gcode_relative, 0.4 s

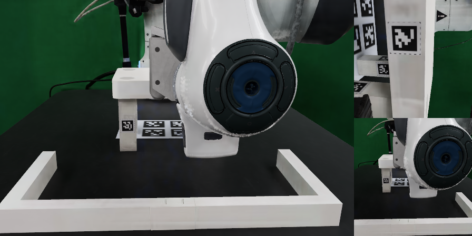R 495 6 136, -98 4 -17, -17 -1 98, 53. Camera 1004 -89 232, -95 13 -28, 13 99 1

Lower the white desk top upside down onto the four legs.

M2
